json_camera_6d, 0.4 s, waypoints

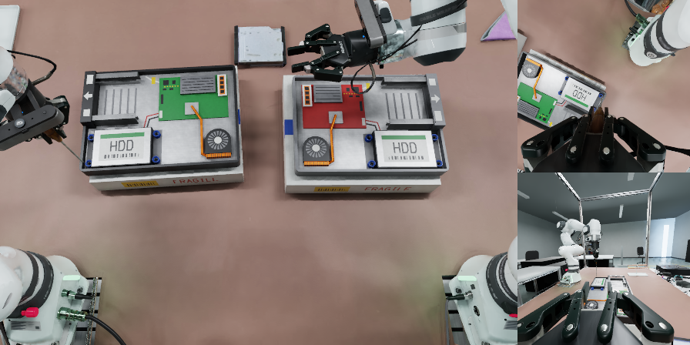R 78 -244 885, -98 18 -1, -17 -92 35, 39. L -431 -79 860, 0 38 93, -86 48 -19, 24. Camera 1042, 0 -35 -94
{"right": {"position": [0.078, -0.244, 0.885], "rotation": [-0.052, -0.351, -0.935, -0.172, -0.919, 0.354], "gripper": 0.039}, "left": {"position": [-0.431, -0.079, 0.860], "rotation": [0.513, 0.794, -0.327, -0.859, 0.475, -0.192], "gripper": 0.024}}

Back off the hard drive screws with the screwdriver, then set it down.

{"right": {"position": [0.078, -0.244, 0.885], "rotation": [-0.052, -0.350, -0.935, -0.172, -0.919, 0.354], "gripper": 0.040}, "left": {"position": [-0.428, -0.081, 0.864], "rotation": [0.489, 0.814, -0.313, -0.872, 0.460, -0.167], "gripper": 0.000}}
